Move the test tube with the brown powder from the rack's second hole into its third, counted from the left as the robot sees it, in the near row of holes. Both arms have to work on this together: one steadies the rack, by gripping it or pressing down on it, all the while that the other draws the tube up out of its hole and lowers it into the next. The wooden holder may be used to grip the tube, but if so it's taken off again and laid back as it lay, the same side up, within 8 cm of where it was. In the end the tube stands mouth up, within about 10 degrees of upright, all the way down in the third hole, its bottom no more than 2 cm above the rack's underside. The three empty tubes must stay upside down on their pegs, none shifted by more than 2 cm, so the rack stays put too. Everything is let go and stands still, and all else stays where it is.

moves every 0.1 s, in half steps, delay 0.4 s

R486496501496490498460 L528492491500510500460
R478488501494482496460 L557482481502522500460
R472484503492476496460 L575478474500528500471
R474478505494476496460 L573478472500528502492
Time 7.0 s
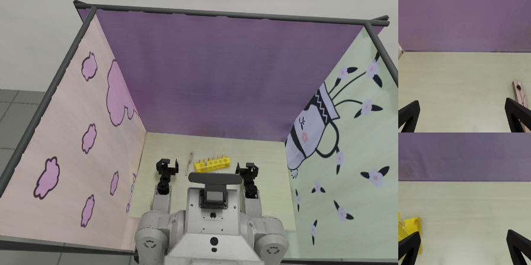C561 R575835383502537593600502497089e564824224 L453831388505535594600501494089e452824229

R472480505494476496461 L567478475502528502500
R484484505496486496476 L543484484502518500500
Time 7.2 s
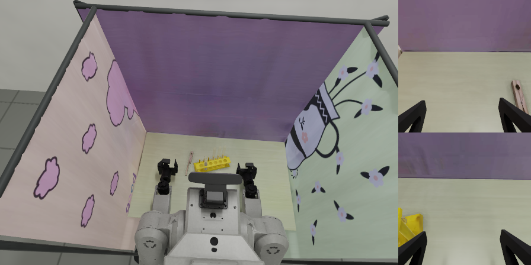C561 R573836383499540592600502501065e566824225 L456831388508535593600501491066e451823229

R484484505496486496500 L543486482500518500500
R476484505494480496500 L557482477500522502500
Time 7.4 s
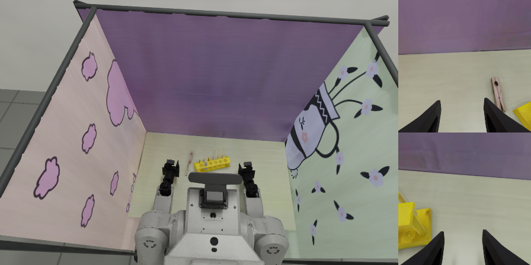C561 R570835383491543590600501509031e571824226 L463829385517535592598500482045e448822227

R470482505492474496500 L577476472502528500500
R488480507498486498500 L545482482502518502500
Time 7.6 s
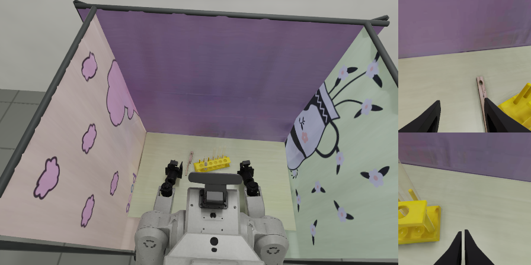C561 R567834383485546588599500517002e576825227 L470827383525535590597500474046e445822226

R488480507498486498500 L541484484502518502500
R474484503494480498500 L557482479502524502500
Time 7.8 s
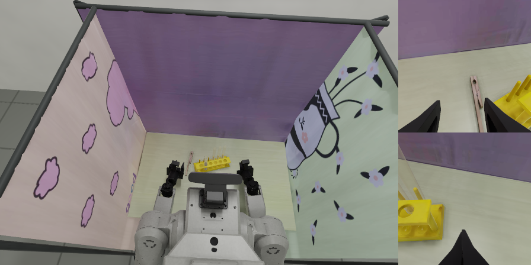C561 R565834383481548586598500522000e579825229 L473827382529535589595500469046e443821226

R470486501492478496500 L567480475502526500500
R488480509498486496500 L545480486502518500500
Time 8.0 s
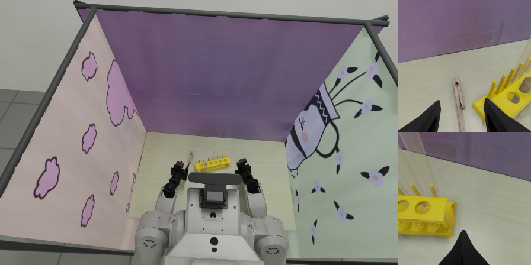C561 R562833383475551582595499530000e584825232 L481825379537535586592499461046e440821226

R490482506498488498500e543496526 L534484490502514502500
R488486503498488498500e541494524 L533486488502514502500
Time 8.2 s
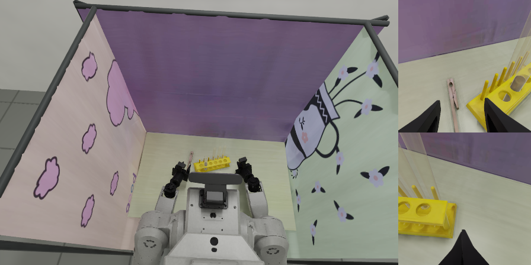C561 R560833383471553580594500534000e588825234 L484824377541535584590499456046e439821227

R488488505498490498500 L533486488502514500500
R492488504498492500500 L528488491502512500500
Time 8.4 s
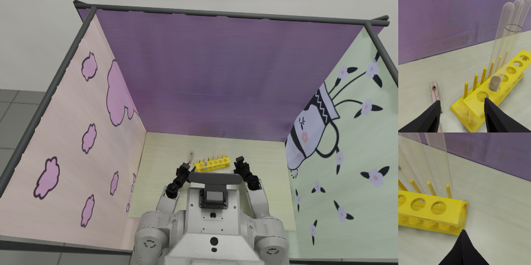C561 R557832383466556576591499541000e593825237 L491823375548535580586499449046e436821228

R492488504500494500500 L520488493502508500500
R492490502500494500500 L518490493502508500500
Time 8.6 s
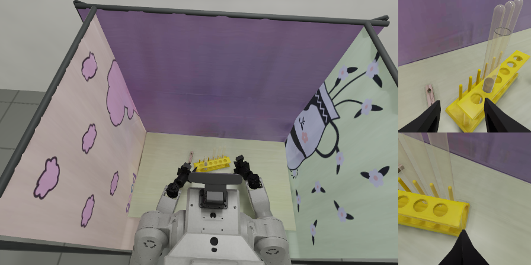C561 R556831383464557574590500545000e596825239 L493822374551535579584499446046e435821229

R494490502500494500500e525494515 L518490493502508500500
R494490502e527494515 L518492493502508502500
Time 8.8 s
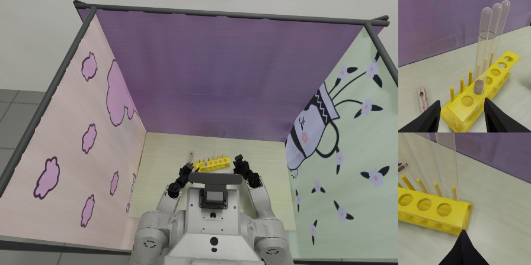C561 R555831383462558572588499547000e599824241 L496821373554535577582499443046e434821230

R498490504500496498500 L518490493502508502500
R498490504500496500500 L516490493502508500500
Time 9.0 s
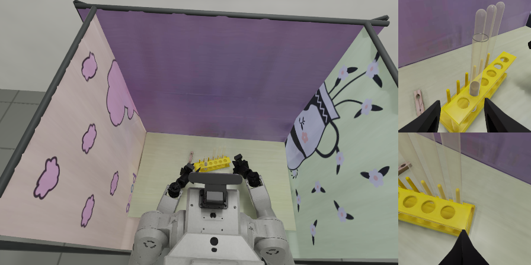C561 R554830384460558571587499549000e600824242 L498820373555535576581499441046e433821230

R498490504 L508492496
R500492502 L504496498
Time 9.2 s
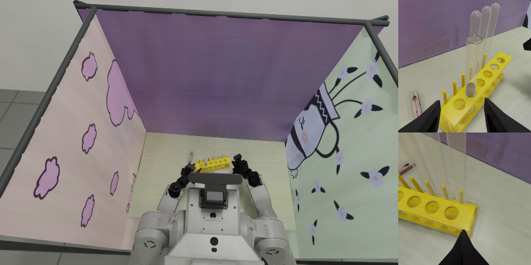C561 R553830383459559570586500551000e602824243 L500820372557535575580499440046e433821231

R500494502 L504496498
R500492502 L504496498
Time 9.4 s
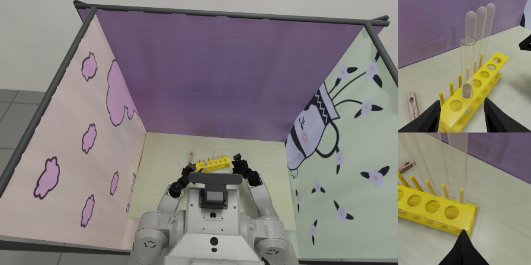C561 R553830383459559569585499552000e605823244 L501820372558535573579499438046e432822231

R498494500 L504496498
R498496500 L502496498
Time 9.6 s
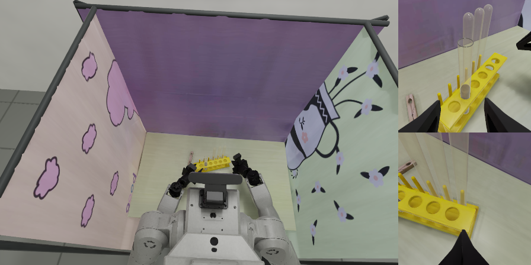C561 R553830384458560568585500553000e605823245 L501819372559535573578499438046e432822232

hold
hold
hold
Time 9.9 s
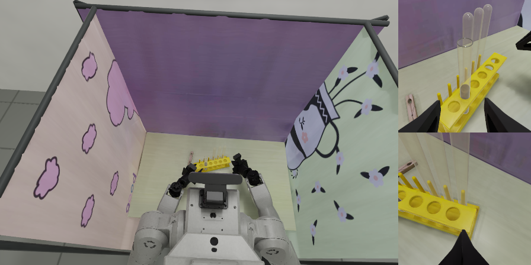C561 R552830384458559568585500553000e605823245 L501819372559535573578499437046e432822232

hold
R489510521 L519502523
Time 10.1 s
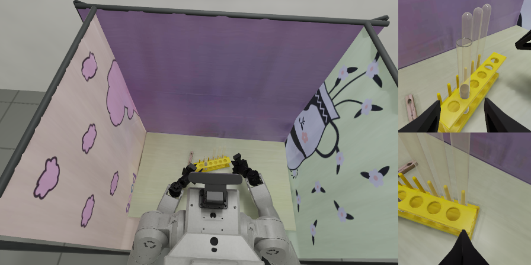C561 R552830384457559568585500553000e605823245 L501819371559535573578499437046e431822232

R476520539 L536506544
R480514535 L528502539
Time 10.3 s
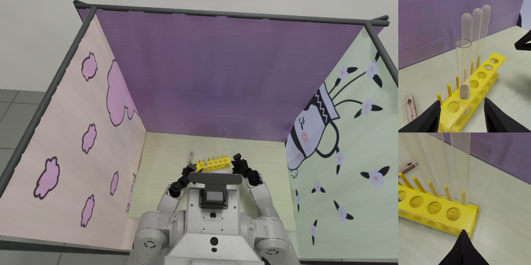C561 R552830384457559568585500553000e605823245 L502819371559535573578499437046e431822232

R491516520 L520500539
R501524512e508498506 L524506533
R500532508e510496506 L526512537
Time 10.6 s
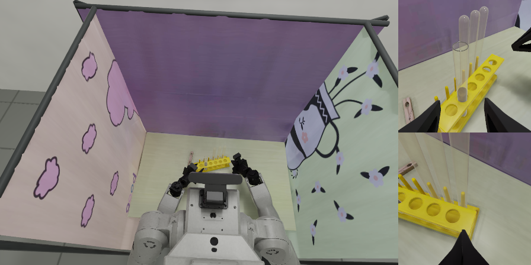C561 R551830385457559568585500553000e605824247 L504819373561535572577499436046e432823235

R498532504 L520502535
R500518506 L513502523
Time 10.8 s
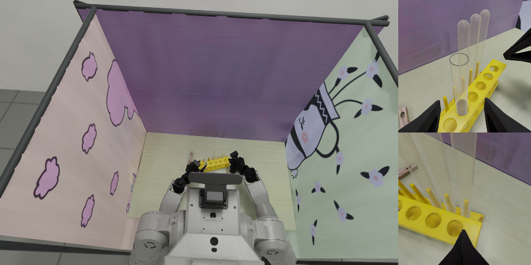C561 R548832389456559568584501554000e603825250 L507819377561534572577500436046e434825240

R502514504 L509508516
R502512500 L507514512
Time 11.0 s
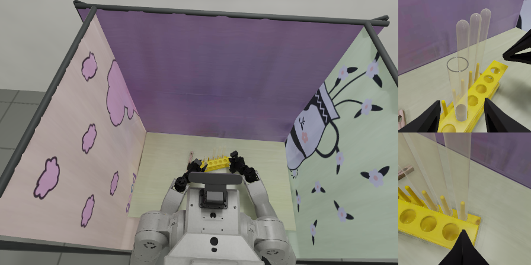C561 R548834390457558569585500553000e603825251 L510821380561534572576499435046e436827242

R502512498 L505516512
R504514496e514494499 L507514512
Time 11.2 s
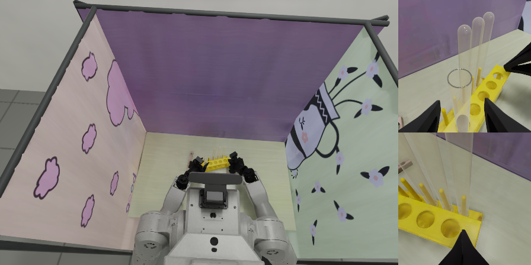C561 R548838390457559568585501553000e604825251 L512820383561534572577500436046e438828246

R504516496e518492499 L507512512
R504518494 L506512510
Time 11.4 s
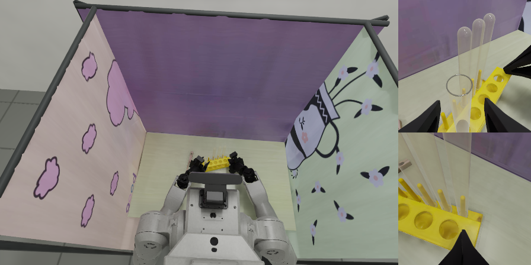C561 R548838390457559569585500553000e604825251 L512821384561534572577500436046e439828247

R506516496 L504508508
R506514496 L500504506
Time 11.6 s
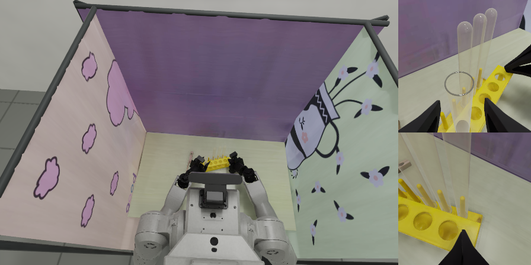C561 R548838390457558569585500553000e604824251 L513823384560535572577499436046e439829247

R504514496
R506514496
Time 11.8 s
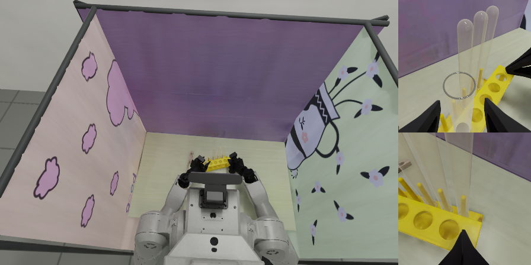C561 R548839390456558569585500553000e605824251 L514824385560535572577499436046e440829248

R506514496
R504514496
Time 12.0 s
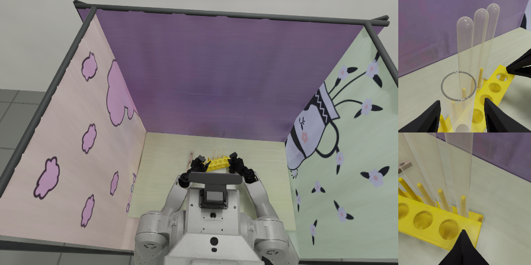C561 R548839390456557569585500553000e606824250 L514825386560535572577499436046e440829248

R504512496
R504512496
R504512498
R504512496 L500500500500498500482
R504512496 L500500500500498500482
R504512496 L502502498500500500473
R504512498 L502500498500502500484
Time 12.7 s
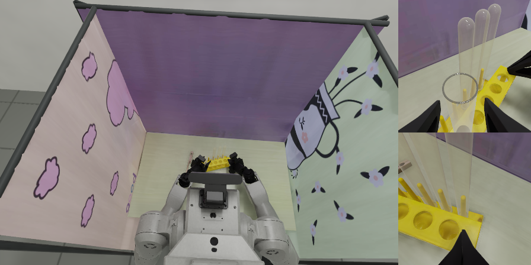C561 R548839390456557570585500553000e606824250 L514825386560535572577499436046e441829248

R504512498 L500502498500500500491
R504512496 L500502500500500500492
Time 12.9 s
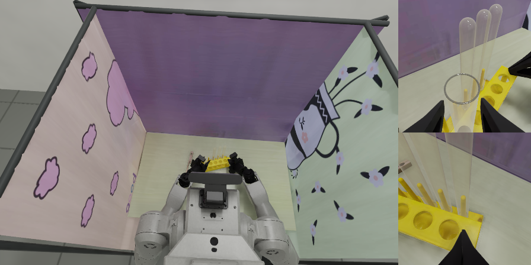C561 R548839390456557570585500553000e606824250 L514824386559534573577500437032e441829248

R504512496 L500502500500500500492
R504512498 L500488500
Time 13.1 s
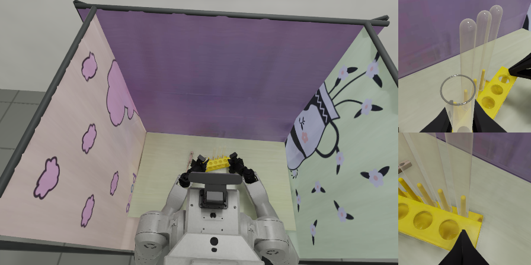C561 R548839390456557570585500553000e606824250 L514824386560534573577500437019e441829248

R504512498 L500476500
R504512496 L500456500
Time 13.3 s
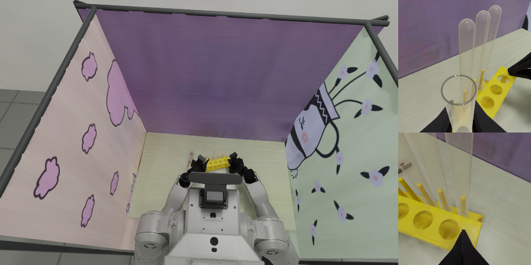C561 R548839390456557570585500553000e606824250 L514824386560534573577500437018e441829248

R504512496 L500438500
R504512496 L500426502
R504512496 L500426504
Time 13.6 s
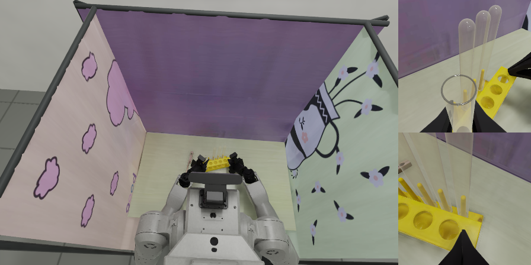C561 R548839390456557570585500553000e606824250 L514824386560535572577499437018e441829249

R504512498 L502428504
R504512498 L502430502
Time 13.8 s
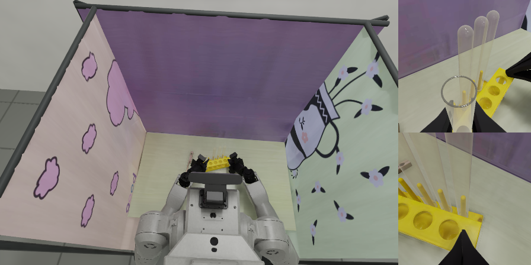C561 R548839390456557570585500553000e606824250 L514821386559536572577499437018e441829249

R504512496 L502442502
R504512496 L502452502
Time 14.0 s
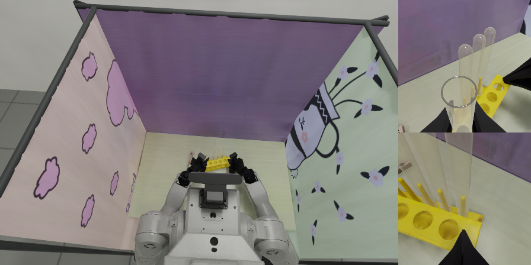C561 R548839390456557570585500553000e606824250 L514814386559535572577500437018e441830251

R504512496 L502474502
R504512498 L502484500
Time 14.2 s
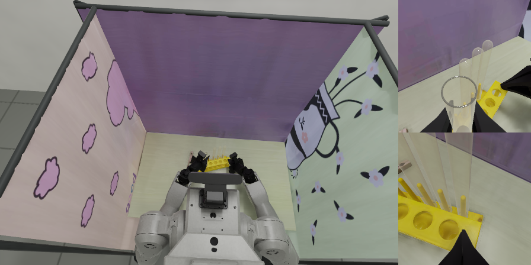C561 R548839390456557570585500553000e606824250 L514808386559535572577500437018e442830254

R504512498 L502494500
R504512496 L502496500
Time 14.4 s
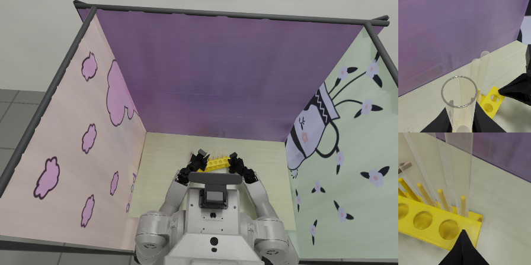C561 R548839390456557570585500553000e606824250 L514803386559535572577500437018e443831256

R504512496 L502496500
R504512496 L502496498
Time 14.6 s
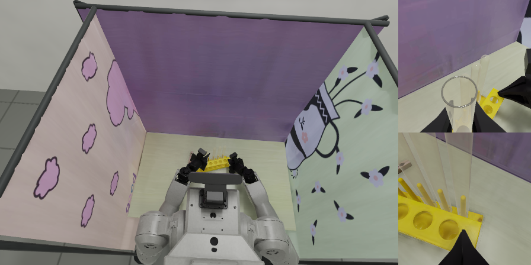C561 R548839390456557570585500553000e606824250 L514801386559535572577500437018e443831257

R504512498 L500496500
R504512498
R504512496
R504512496
R504512496
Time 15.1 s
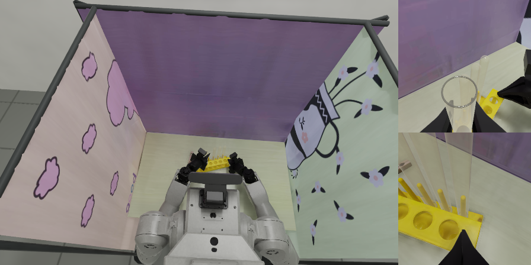C561 R548839390456557570585500553000e606824250 L514801386560535572577500437018e443831258

R504512498
R504512498 L506500500
R504512496 L512500499
R504512496 L516500501
R504512496 L518504501
R504512496 L516504503
R504512496 L514506503
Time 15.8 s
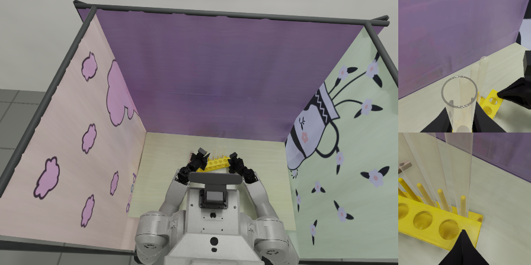C561 R548839390456557570585500553000e606824250 L515801386560535572577500437018e444831258

R504512496 L516504501
R504512498 L512502501
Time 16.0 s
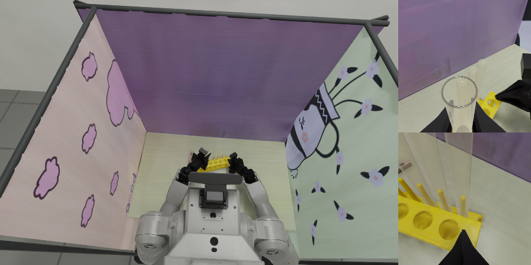C561 R548839390456557570585500553000e606824250 L516800386560534572577499436018e445832258

R504512496 L510504502
R504512496 L510506504
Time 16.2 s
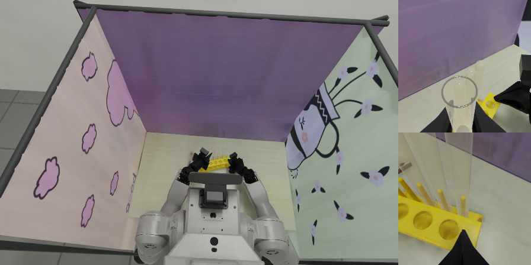C561 R548839390456557570585500553000e606824250 L518800386560534572577500436018e446832258

R504512498 L512506501
R504512496 L510510502
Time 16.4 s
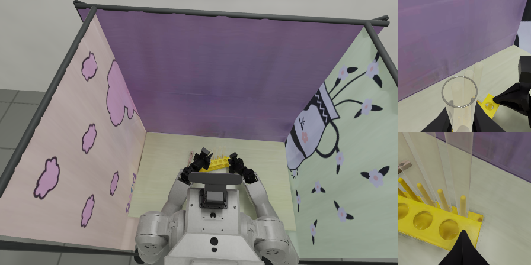C561 R548839390456557570585500553000e606824250 L519800386560534572577499436018e447832259

R504512496 L506512502
R504512496 L502516502
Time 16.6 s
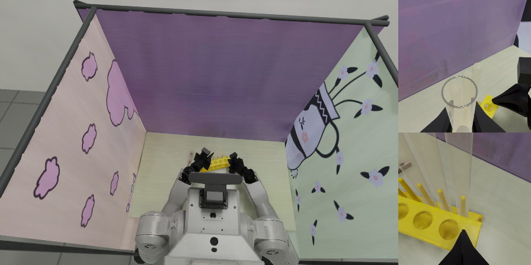C561 R548839390456557570585500553000e606824250 L520800387560534573577500436018e447832259

R504512496 L502518500
R504512498 L502516498
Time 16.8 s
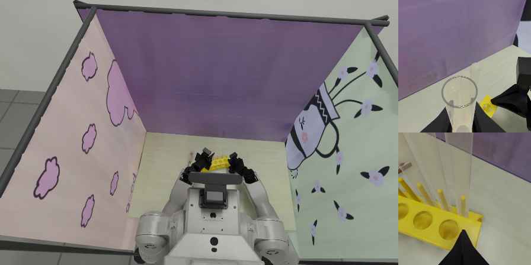C561 R548839390456557570585500553000e606824250 L521801386560534572577499436018e448832259

R504512496 L502518498
R504512496 L500518498
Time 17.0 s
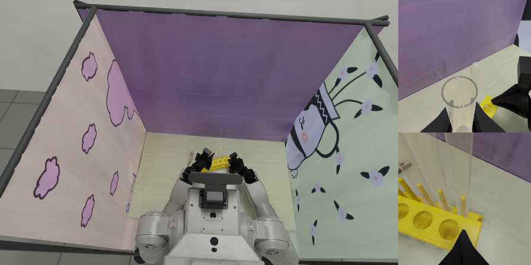C561 R548839390456557570585500553000e606824250 L521802387560534572577500436018e448832259

R504512498 L500520498
R504512498 L500520498
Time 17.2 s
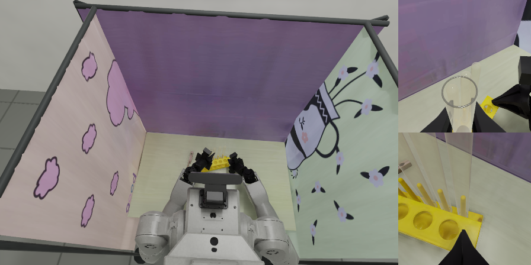C561 R548839390456557570585500553000e606824250 L522802387560534573577500436018e448832259

R504512496 L500522498
R504512498 L500522498
